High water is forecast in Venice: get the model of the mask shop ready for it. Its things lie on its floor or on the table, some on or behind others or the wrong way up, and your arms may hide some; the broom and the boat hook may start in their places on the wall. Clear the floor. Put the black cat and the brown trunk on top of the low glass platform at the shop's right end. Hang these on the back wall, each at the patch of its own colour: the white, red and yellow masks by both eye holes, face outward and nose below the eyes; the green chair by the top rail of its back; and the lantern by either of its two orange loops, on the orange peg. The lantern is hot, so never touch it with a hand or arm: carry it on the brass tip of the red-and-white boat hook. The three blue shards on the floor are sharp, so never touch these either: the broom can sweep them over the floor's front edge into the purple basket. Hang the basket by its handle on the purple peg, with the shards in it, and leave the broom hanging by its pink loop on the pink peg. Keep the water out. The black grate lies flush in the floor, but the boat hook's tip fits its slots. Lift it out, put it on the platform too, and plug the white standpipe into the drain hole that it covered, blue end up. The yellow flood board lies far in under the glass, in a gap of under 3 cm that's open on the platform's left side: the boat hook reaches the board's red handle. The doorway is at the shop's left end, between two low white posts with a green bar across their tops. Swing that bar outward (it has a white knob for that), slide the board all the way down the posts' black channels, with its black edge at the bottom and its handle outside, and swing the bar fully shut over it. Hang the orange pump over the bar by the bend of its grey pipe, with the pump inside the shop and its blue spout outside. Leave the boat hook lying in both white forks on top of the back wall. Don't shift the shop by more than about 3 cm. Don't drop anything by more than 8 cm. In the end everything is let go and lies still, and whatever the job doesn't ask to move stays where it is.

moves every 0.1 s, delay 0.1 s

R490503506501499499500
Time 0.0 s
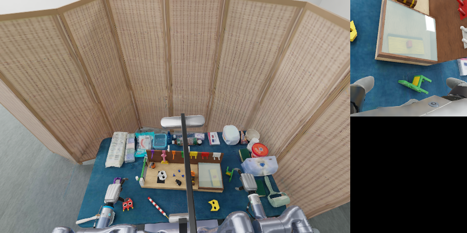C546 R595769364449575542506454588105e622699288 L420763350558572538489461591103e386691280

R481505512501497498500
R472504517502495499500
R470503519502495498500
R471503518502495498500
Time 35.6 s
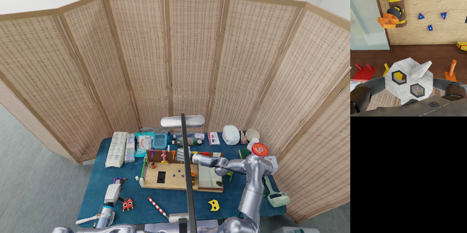C546 R516745394518592536402513517067e585656331 L420763350558572538489461591103e386691280

R525491500510494494490
R530492498512493493490
R524496498508495494490
R524499497508495494490
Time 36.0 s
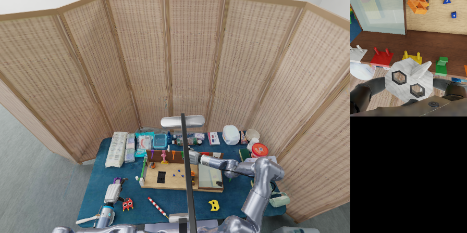C546 R527742394522583550402519511067e592655325 L420763350558572538489461591103e386691280

R530499496512493493490
R525502496508496495490
R523504495508496495490
R528506493512494493490
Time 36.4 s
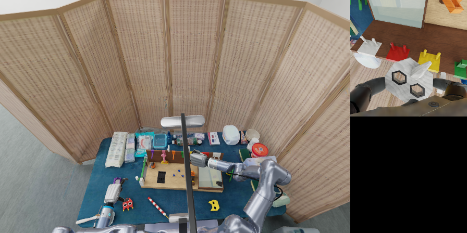C546 R537742393524574563404526506067e597655322 L420763350558572538489461591103e386691280

R524508494508497494490
R521510493507497495490
R525512492511494493490
R524514493508497494490
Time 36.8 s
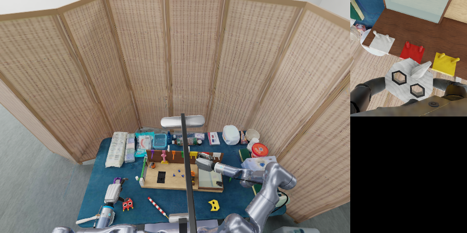C546 R547745391525560576406534504067e602659320 L420763350558572538489461591103e386691280

R521514494507497495490
R524517494510495493490
R524519494508497493490
R521520496508497494490
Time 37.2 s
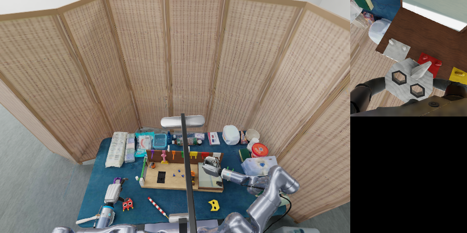C546 R557752389526547584410543504067e607666318 L420763350558572538489461591103e386691280

R520520498510496494490
R521522497507497494490
R515518501506497495490
R511514505506497495490
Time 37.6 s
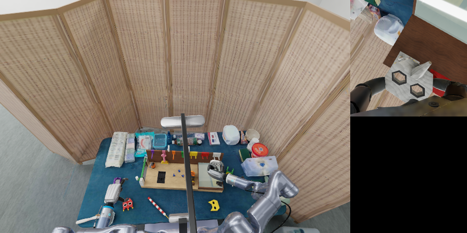C546 R565760389525534591413550505067e611676318 L420763350558572538489461591103e386691280

R509512504505497495490
R507509503504498496490
R505506502503499498490
R503504504502499499490
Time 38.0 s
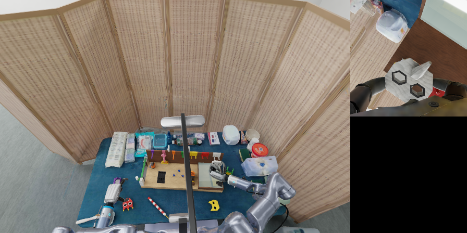C546 R568765390524526593416554506067e612682318 L420763350558572538489461591103e386691280

R502503506502498498490
R502503506502499498490
R501502506502499498490
R501502507502499498490
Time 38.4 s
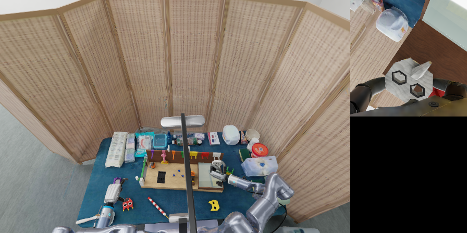C546 R570766392523524594417556506067e612684319 L420763350558572538489461591103e386691280

R501501506502499498490
R499500502
hold
hold
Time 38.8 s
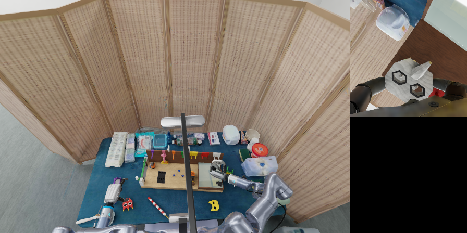C546 R570767394523522595418557507067e611686319 L420763350558572538489461591103e386691280

hold
R499497505
R499496508502499499490
R500497511
R501501511
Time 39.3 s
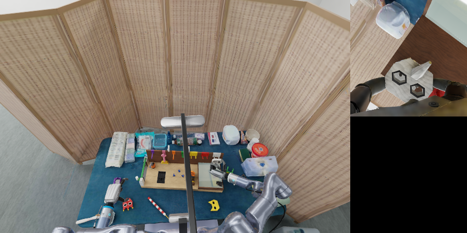C546 R570766396523520595419558507067e611686320 L420763350558572538489461591103e386691280

R500500507
R500500506
R500501507
R501501508
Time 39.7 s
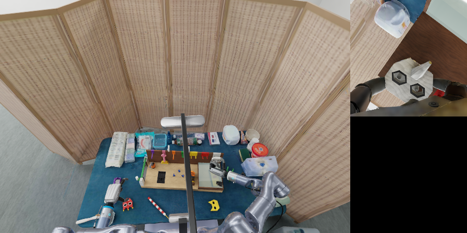C546 R570766399522520595419558507067e609687322 L420763350558572538489461591103e386691280

R500501504
R500501504
R501502506
R501501507
